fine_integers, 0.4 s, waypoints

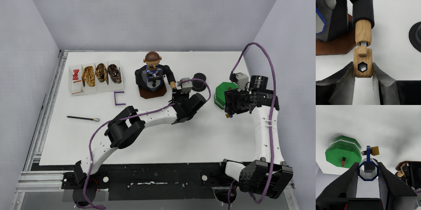R 264 -333 182, 55 15 -82, -27 96 0, 36. L 399 -109 87, 94 16 -29, 16 -99 -2, 26. Camera -170 17 962, 50 -3 -87, -2 -100 3
26434,-33262,18178,-3411,25166,1076,3578,39877,-10868,8712,-24255,-1792,-18036,2596

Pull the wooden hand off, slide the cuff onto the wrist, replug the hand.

26452,-33283,18186,-3409,25162,1058,0,39612,-10908,8711,-24497,-2125,-17819,2528
